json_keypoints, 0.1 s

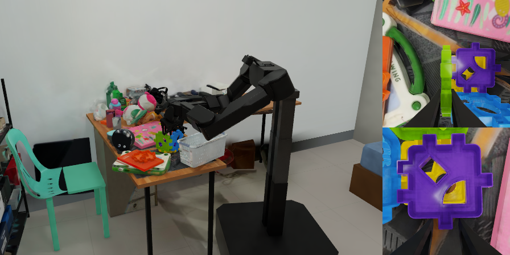R 464 -204 30, 30 35 -89, 75 -66 -1, 34. L 521 -84 122, 32 -26 -91, -64 -77 0, 13. Camera 573 1720 809, -10 -93 -34, -99 11 0
{"right": {"points": [428.6, -245.3, 136.9, 443.9, -185.8, 30.3, 484.5, -221.4, 29.9]}, "left": {"points": [482.0, -52.9, 231.6, 509.9, -97.1, 122.3, 531.2, -71.3, 122.4]}}

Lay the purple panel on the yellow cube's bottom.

{"right": {"points": [428.8, -245.5, 136.6, 444.0, -185.8, 30.1, 484.8, -221.7, 29.7]}, "left": {"points": [482.1, -52.8, 231.6, 512.3, -94.2, 122.3, 529.0, -73.8, 122.4]}}
